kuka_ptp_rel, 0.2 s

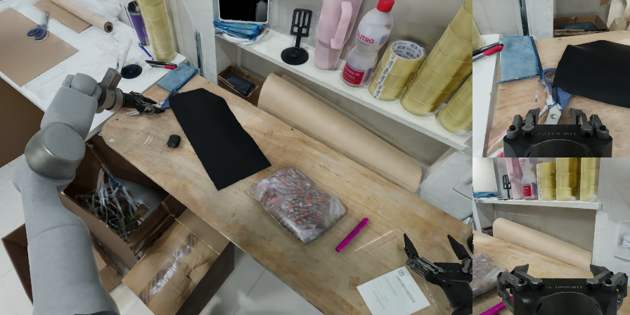R joints -104 59 69 133 42 -32 -22, 422 -338 136, 93 26 -26, 26 -96 -3, 102. L joints 159 44 -65 -22 -104 5 57, 726 517 10, 61 -37 -70, -52 -85 0, 53. Camera 69 28 820, 53 15 -83, 28 -96 0

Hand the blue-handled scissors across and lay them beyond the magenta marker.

L: PTP_REL {A1 0.01, A2 0.01, A3 0.00, A4 0.20, A5 -0.01, A6 0.04, A7 0.16}
L: GRIP(49.7)
